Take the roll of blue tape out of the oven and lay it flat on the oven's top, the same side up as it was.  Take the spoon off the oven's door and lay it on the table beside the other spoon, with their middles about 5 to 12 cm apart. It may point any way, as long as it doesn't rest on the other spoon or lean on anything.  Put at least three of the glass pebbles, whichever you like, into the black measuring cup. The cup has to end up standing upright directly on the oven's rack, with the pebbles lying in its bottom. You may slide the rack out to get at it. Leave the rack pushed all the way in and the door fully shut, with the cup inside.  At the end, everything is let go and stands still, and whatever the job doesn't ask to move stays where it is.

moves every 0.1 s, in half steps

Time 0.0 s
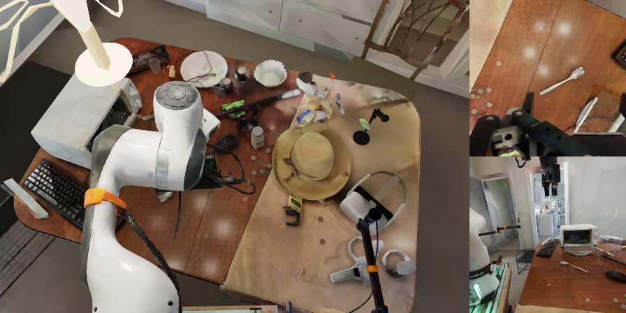C563 R467699335491600501401491492088e461642215

R510528508
R522554513499498498500
R539596523499494498491
R553626529501492496491
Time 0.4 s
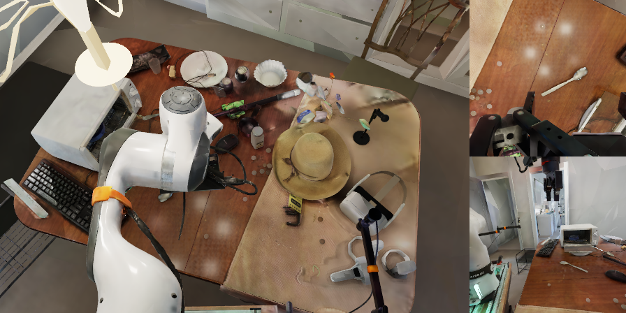C563 R469707337491600500401491491083e461641217

R565646535501490496487
R569654536501490496494
R571656535500490494489
R571656535500490494494
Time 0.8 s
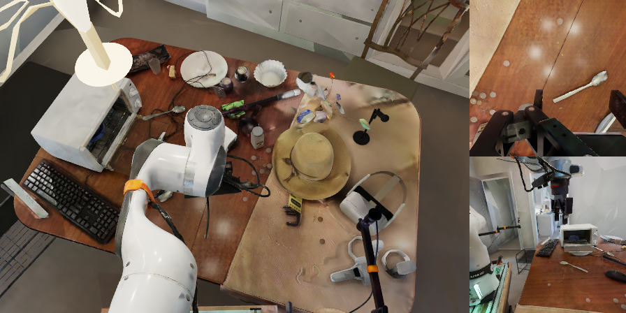C563 R478730343493600501401493488069e462639226

R571654535500488494489
R572654537498488494494
R574654538498488494489
R575654540498488494495
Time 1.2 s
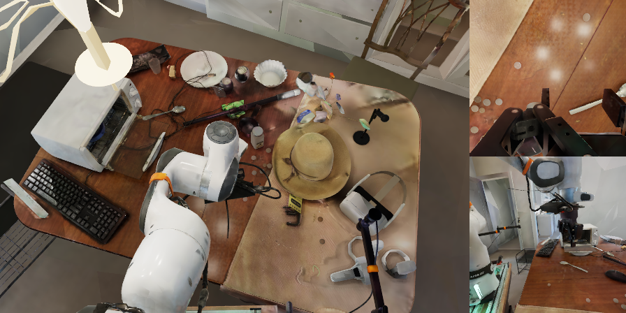C563 R487754348496600500401496483057e463638242

R573656541500488494490
R571658543501490496494
R569658544499490496488
R572658545499490496492
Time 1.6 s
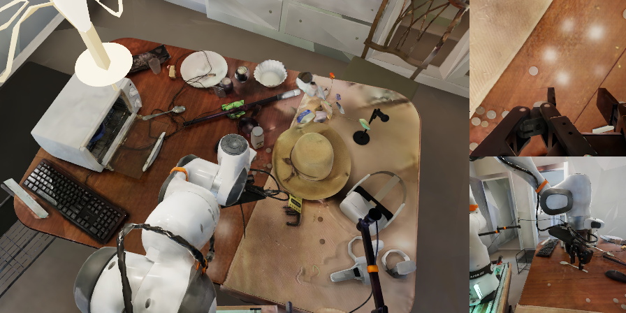C563 R496777352498600500402498479046e464641263

R570646548499490496489
R568634548501492496500
R555604544501492498495
R541576537501494498500
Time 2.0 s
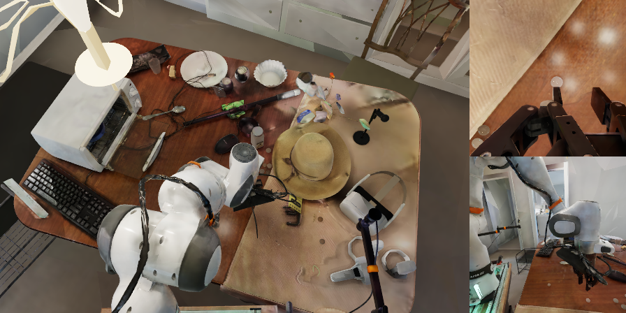C563 R504795356500600499403500476037e465649281

R525540531
R513516526
R508500521
R504494515
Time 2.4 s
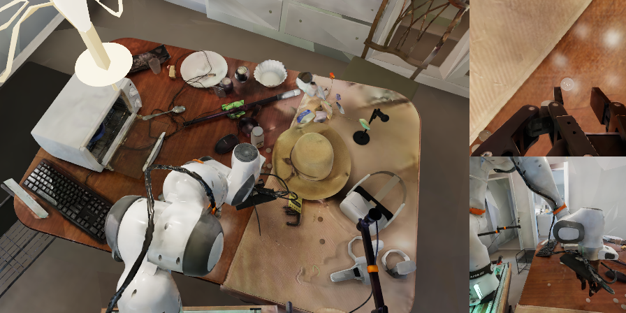C563 R506801358501600498403501475036e466653287

R503494512
R503496510
R504496507
R503496505
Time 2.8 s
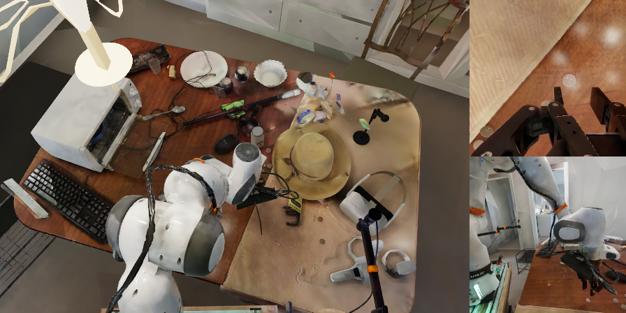C563 R507800359501600500403501474036e467653287

hold
hold
hold
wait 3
R498520499
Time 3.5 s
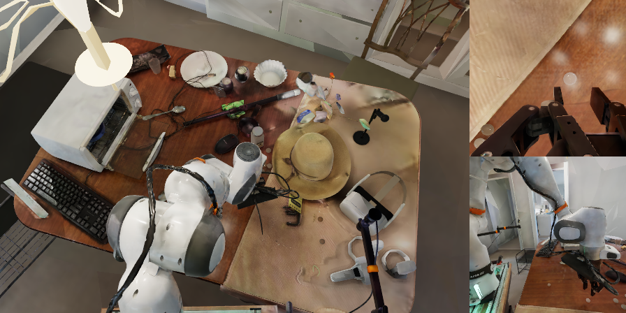C563 R507800360500600500403500474036e467653287

R497542497
R497560497
R500574494
R503568495
